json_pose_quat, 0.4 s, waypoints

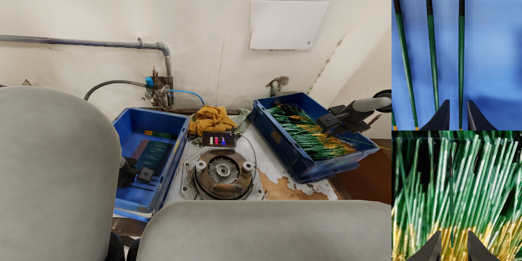R 428 -421 169, 14 4 -99, 96 26 14, 19. L 303 302 37, 0 -1 -100, -98 21 0, 13. Base. Camera 62 61 561, 70 0 -72, 0 -100 0
{"right": {"position": [0.428, -0.421, 0.169], "rotation": [0.042, 0.606, 0.792, 0.059], "gripper": 0.019}, "left": {"position": [0.303, 0.302, 0.037], "rotation": [0.006, 0.630, -0.777, 0.004], "gripper": 0.013}, "base": [0.000, 0.000, 0.000]}

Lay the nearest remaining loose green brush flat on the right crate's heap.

{"right": {"position": [0.430, -0.420, 0.173], "rotation": [0.043, 0.605, 0.792, 0.066], "gripper": 0.020}, "left": {"position": [0.303, 0.301, 0.037], "rotation": [0.012, 0.629, -0.777, 0.009], "gripper": 0.014}, "base": [0.000, 0.000, 0.001]}
